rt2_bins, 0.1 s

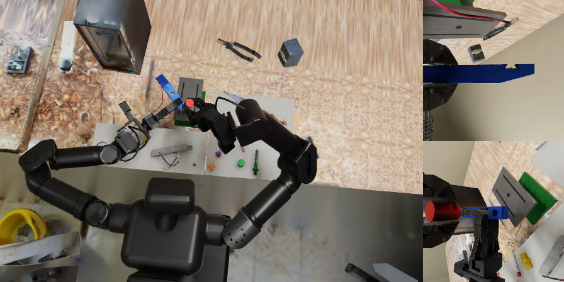R 422 -11 338, 53 57 -63, -72 69 1, 29. L 476 48 217, 72 -69 -2, -21 -24 95, 26. Camera -20 -146 1445, 28 3 -96, 13 -99 0

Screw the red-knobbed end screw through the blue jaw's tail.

0 129 128 127 128 128 128 255 128 128 128 128 128 128 255
